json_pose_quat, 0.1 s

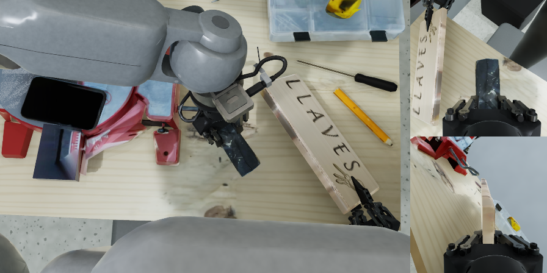R 215 -284 71, 90 38 -23, 41 -51 76, 19. L 273 -43 166, -22 -18 -96, -60 80 -1, 30. Camera 112 -9 1029, 19 1 -98, 4 -100 0
{"right": {"position": [0.215, -0.284, 0.071], "rotation": [0.151, 0.624, 0.473, 0.604], "gripper": 0.019}, "left": {"position": [0.273, -0.043, 0.166], "rotation": [0.135, 0.310, -0.940, 0.050], "gripper": 0.030}}

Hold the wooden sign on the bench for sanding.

{"right": {"position": [0.225, -0.295, 0.070], "rotation": [0.225, 0.526, 0.570, 0.590], "gripper": 0.000}, "left": {"position": [0.246, -0.040, 0.114], "rotation": [0.101, 0.306, -0.946, 0.033], "gripper": 0.019}}
